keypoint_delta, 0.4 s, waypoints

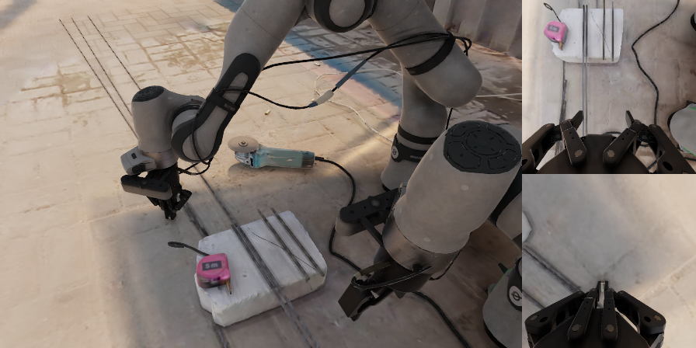R -242 723 793, 0 100 0, -96 0 29, 12. L 182 551 390, -9 98 19, 90 0 44, 89. Camera 742, 0 60 80, 100 0 0

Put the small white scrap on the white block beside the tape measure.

R580410407489499503513499499 L500500500496500498504499502
